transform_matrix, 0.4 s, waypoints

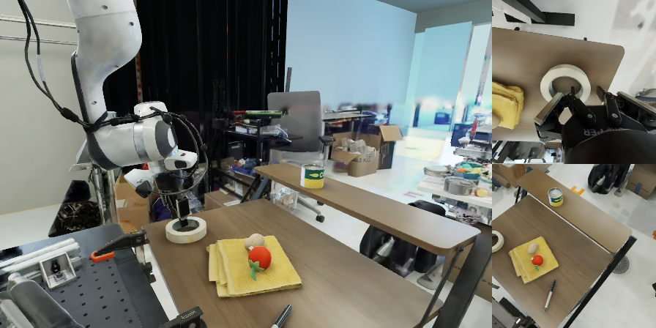R 489 333 23, 17 2 -98, -10 100 0, 56. Camera 255 -410 391, 52 82 -25, 85 -53 0
matrix: -0.980 -0.098 0.173 0.489 -0.096 0.995 0.019 0.333 -0.174 0.002 -0.985 0.023; gripper: 0.056

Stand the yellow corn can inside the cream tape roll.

matrix: -0.980 -0.097 0.171 0.479 -0.095 0.995 0.017 0.325 -0.172 0.000 -0.985 0.098; gripper: 0.088
